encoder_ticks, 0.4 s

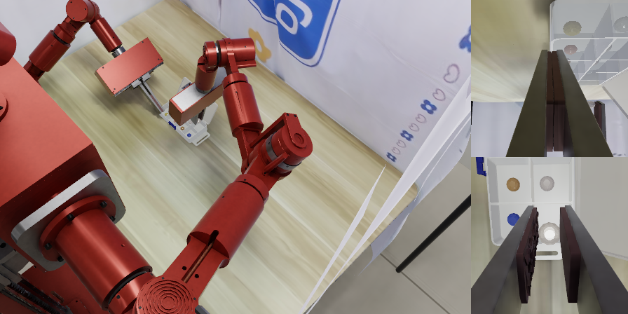R joints -20 107 20 -47 65 82 -31, 398 45 58, 1 25 -97, 100 -1 1, 12. L joints -98 -93 100 -114 -52 102 -120, 353 149 37, 1 -80 -60, 100 0 2, 0. Camera -7 -528 1024, 35 37 -86, 73 -69 0
1822,3264,2275,1513,2792,2984,1699,12,933,990,3186,753,1461,3204,681,0

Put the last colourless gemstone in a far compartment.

1811,3271,2272,1529,2786,2970,1692,7,932,993,3191,754,1468,3209,675,0
